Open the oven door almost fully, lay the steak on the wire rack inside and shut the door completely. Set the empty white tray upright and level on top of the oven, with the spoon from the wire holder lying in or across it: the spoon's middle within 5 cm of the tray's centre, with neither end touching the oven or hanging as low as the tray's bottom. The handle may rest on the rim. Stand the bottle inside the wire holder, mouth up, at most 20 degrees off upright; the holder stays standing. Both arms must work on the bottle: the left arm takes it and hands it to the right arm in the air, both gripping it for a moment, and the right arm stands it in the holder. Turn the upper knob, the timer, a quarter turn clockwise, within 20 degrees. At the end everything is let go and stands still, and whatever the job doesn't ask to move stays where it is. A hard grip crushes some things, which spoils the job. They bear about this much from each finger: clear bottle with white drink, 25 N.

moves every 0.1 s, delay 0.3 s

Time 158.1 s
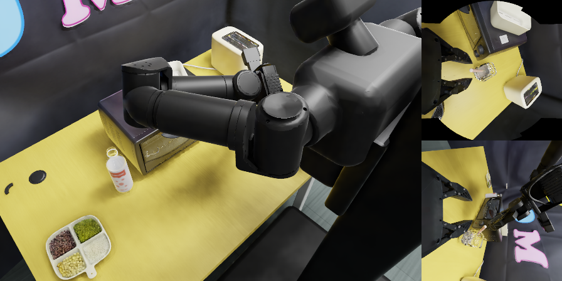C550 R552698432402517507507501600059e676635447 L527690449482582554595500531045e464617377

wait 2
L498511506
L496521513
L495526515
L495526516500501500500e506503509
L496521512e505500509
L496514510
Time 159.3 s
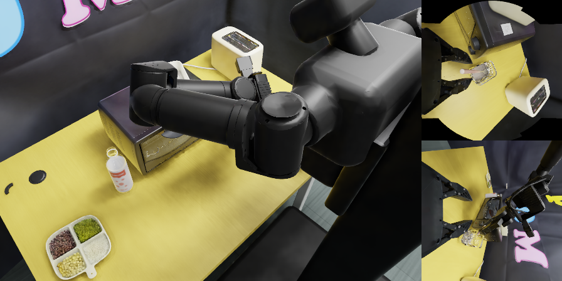C550 R552698432402517507507501600059e676635447 L524703457483582554595500531045e467619380

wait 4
L501500501500500500460
L501500501500500500460
L501500501500500500464
L500500500500500500484
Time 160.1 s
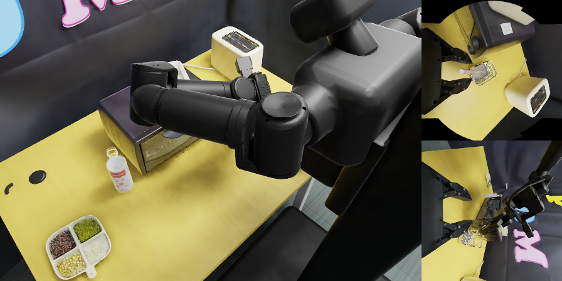C550 R552698432402517507507501600059e676635447 L524703457483582554595500530036e467619381

L499500500500500500486
L499500500500500500486
L502488494500500500486
L503476488
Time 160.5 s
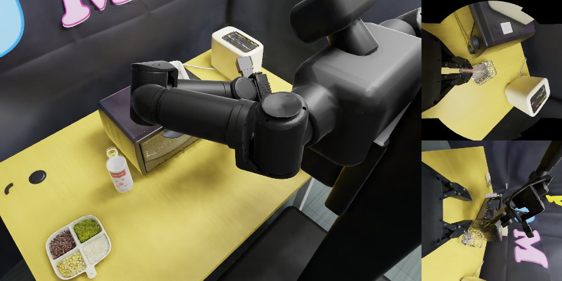C550 R552698432402517507507501600059e676635447 L524703457483582554595500530014e466618380

L505459485501502500490
L504449485
L502438491504502501490e492458490
L500432497507503502490e494451489
R486499504507504500500 L489430501511502504490
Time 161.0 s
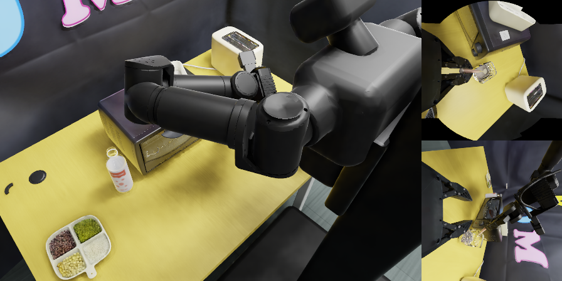C550 R552698432402517507507501600059e676636446 L526687450484583554596500529014e464609376

R472499508514507500500 L481432501513501505490
R454494512521511502500 L462448503517498506490
R445494516526513502500 L447460506521496506490e486490442
R443492516526515502500 L437480499517494505490e488501436
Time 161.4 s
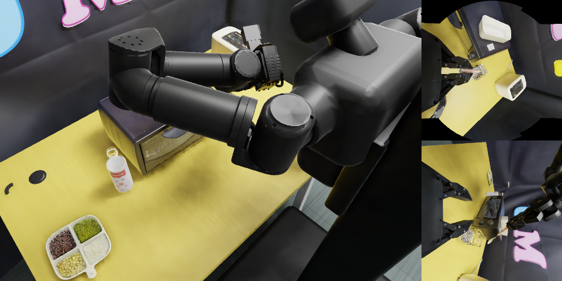C550 R548699433402517513512491599059e674641442 L523664449482575563596500527014e460598368

R446493517525516502500 L434487496515493506490
R453496516524518500500 L437496491510491505490
R458497516524519498500e450539456 L441502488506491503490
R462497516519519497500e447532460 L456504490503493501490
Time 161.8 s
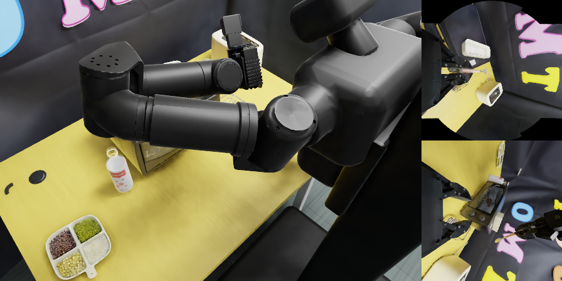C550 R524697440409505541533451580059e661661423 L496651451470551581594500535014e456596344

R464499518515520497500 L468504492502495501490
R469498519508517497500 L486502497
R473499518500515497500 L494502498
R482499517498512498500e466510498
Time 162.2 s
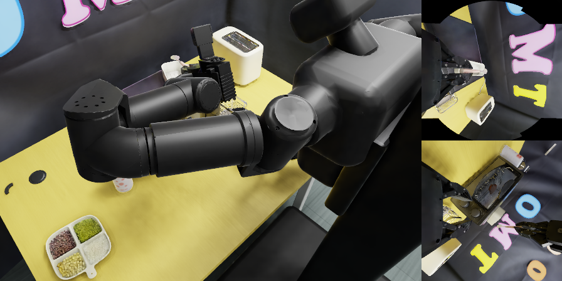C550 R512697447422495562548431555059e644672411 L481651448463546581591500542014e456599331

R487498514499508499500e474508510
R491497507
R496498502
hold
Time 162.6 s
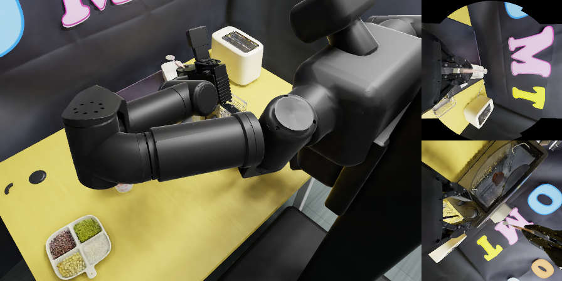C550 R504697454433498575554430547059e630677405 L480652448462546580591501542014e456600329

hold
hold
R500500500500500500460 L500513500
R500500501500500500460 L501526499
R500500500500500500460 L502537498499501498490
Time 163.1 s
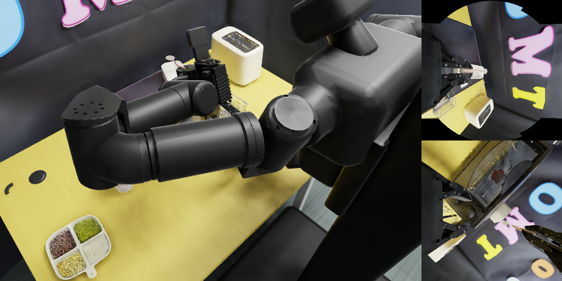C550 R503696454434498575554430546055e627678407 L479652448462545581591501542014e456601329

R500501500500500500465e499502517 L502539498
R500501500500500500465e499503520 L501532498
R499500500500499499465 L502524498
R500500500494500506490 L501511500
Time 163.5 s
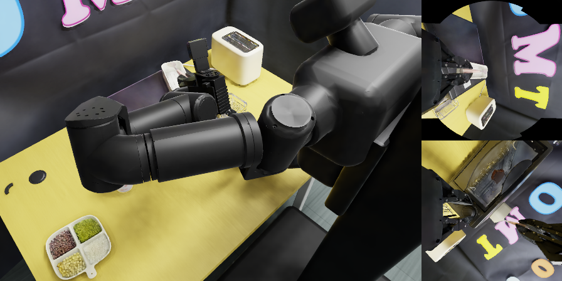C550 R503696454434498575555430546036e627678408 L480664448463545581591500542014e456606331

R500501500489500512490 L501504500
R500501500482500520490e502501514
R500501500477499525490e502501517
R500501500476499527490
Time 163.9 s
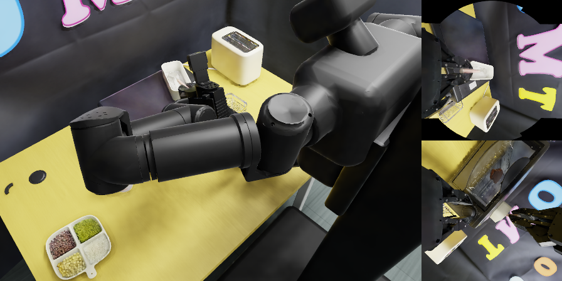C550 R503696454434498575562443553036e628678412 L480669447463546581591500542014e456608332

R500502500476499527490
R500502500475499527490
R500502500475500527490e490502509
R499502500474500527490e486503510
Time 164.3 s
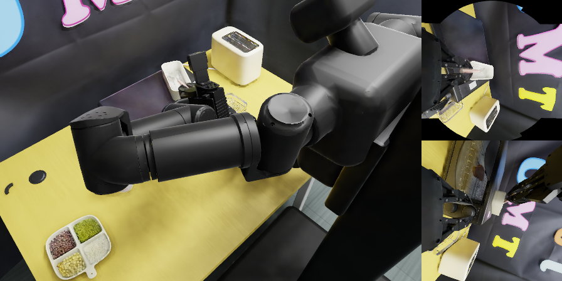C550 R503696454434498575574486565036e627678414 L480669447463546581591500542014e456608332

R499502499475499527490
R499503500476499526490
R499503499477500524490
R499503499483500517490e486502508
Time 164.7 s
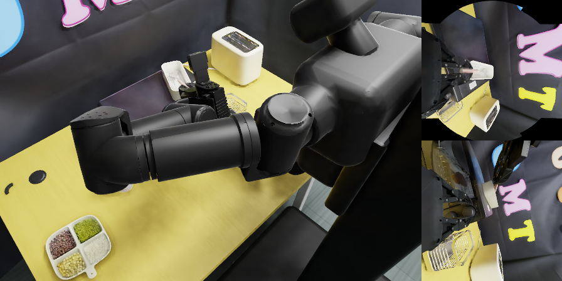C550 R503696454433498575568539562036e623679414 L480669447463546581591500541014e456608332

R498503499488500511490e489502514
R497503499494499505490
R498503500
R498503500
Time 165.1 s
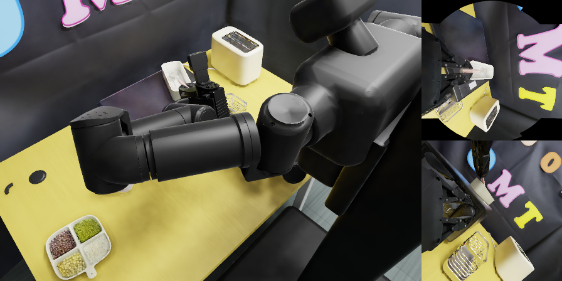C550 R504696454434497575552570548036e619680413 L480669447463546581591500541014e456608332

R498503500
R498503500
R498503500
R498503500
R498503500
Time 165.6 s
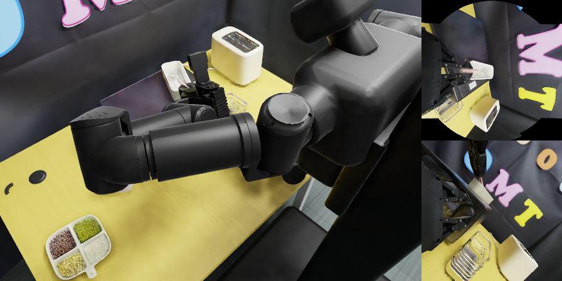C550 R504696454434497575552571548036e618680414 L480669447463546581591500542014e456608332

R498503500
R498503500499500499540 L499500500500500500540
R498503500499500499540 L499501500500500500540
R507503490499499499540 L500500500500500500540
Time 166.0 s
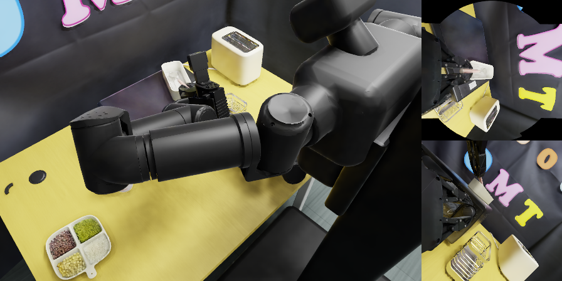C550 R504696454434497575551571548037e618680414 L480669447463546581591500542016e456608332

R518503481500499499539e512499502 L500500500499500500540
R526501473503490494525e537495521 L504494491499500500533
R527497472507481490516 L507485483500501500523
R525495482509477487506 L503486464501504500510
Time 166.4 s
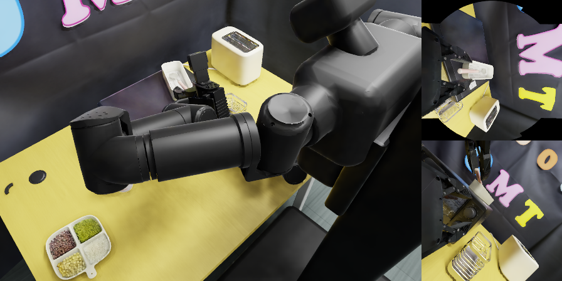C550 R506696451433498575551571548080e623679418 L480669447463547580591500542060e456608329

R517493489509475486500 L497490451502507501500
R512488496510474487500 L483505444502509501500
R511486496511474487500 L475514445503511500500
R509484497513474488500e530452557 L465524445501507500500
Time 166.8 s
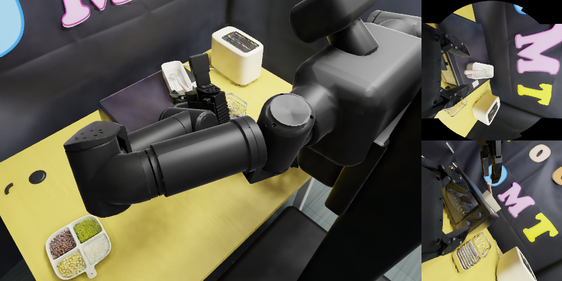C550 R514695442414504551544556570096e641671434 L481664435469545583594501535083e465609311

R508481497514474489500e524448551 L462528447501505500500
R506479500515475489500 L462533449500504500500
R503476500515475490500 L461535450499503500500
R501473501516475492500 L462536452498503499500
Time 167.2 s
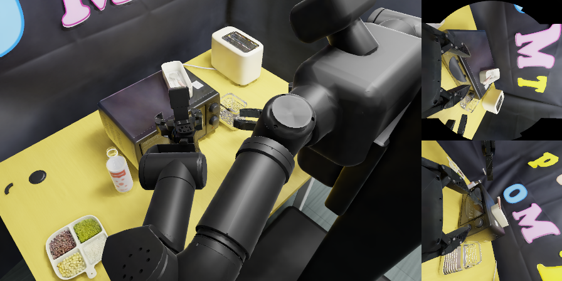C550 R518690438402515516520537591096e653654458 L472671415483541590598500518083e491615279

R501473502517475492500 L463537453498503499500
R500473503517476492500 L461539458499503500500e500513502
R499472503516476493500 L460541462499503500500e490518508
R498477503513482496500 L455541475500503500500
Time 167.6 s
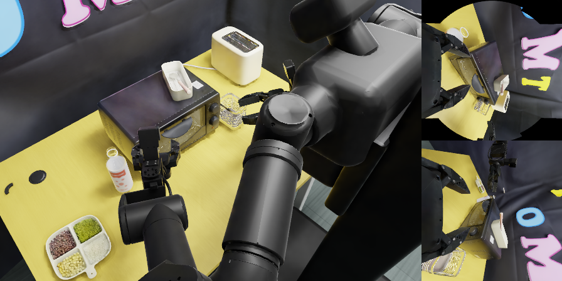C550 R520681436407531479483514598096e656633473 L456686394490542590599500511083e499617275

R497482505510488497500 L453544484500504500500
R499491502505494498500 L455543494499504500500
R498493504 L461537499498503501500
L474522502
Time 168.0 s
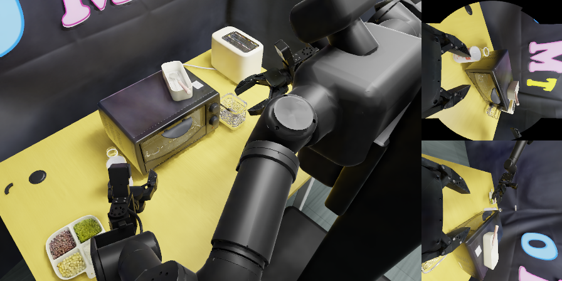C550 R520674435417542464461501592096e655624478 L439703385495541591600499505083e492623281

L480514505501502501500e504533511
L482512505e507534512
L486506504
L492499504
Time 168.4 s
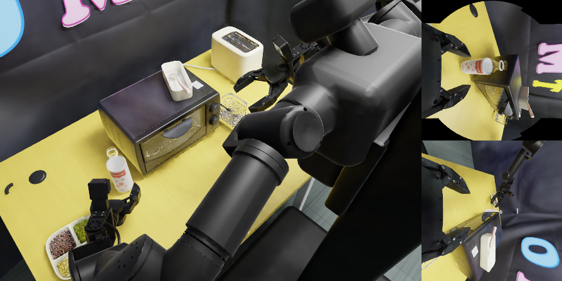C550 R520673436417542464460500592096e654623479 L431712384499543590600500501083e484630289

L498499501
hold
hold
L500506512
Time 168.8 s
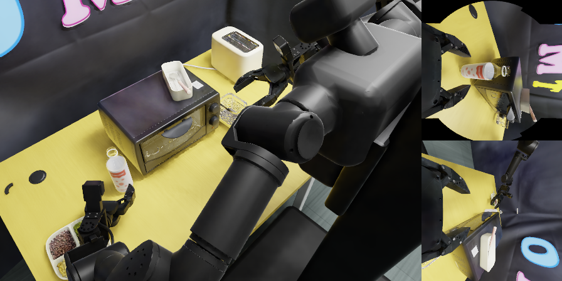C550 R520673436417542464460500592096e654623479 L428714386498542591600501501083e485638291

L500512524
L500512532
L497510533
L497508526
L497505520
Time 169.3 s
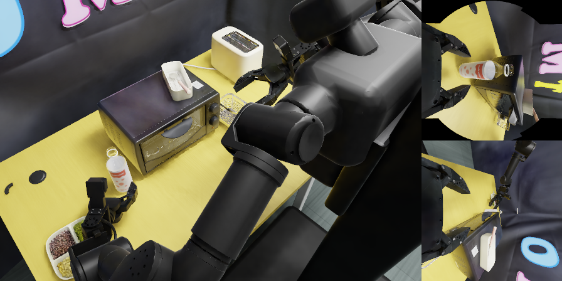C550 R520673436417543464460500592096e654622479 L428718393499543590600500501083e485642294

L497502510
L498500504
hold
hold
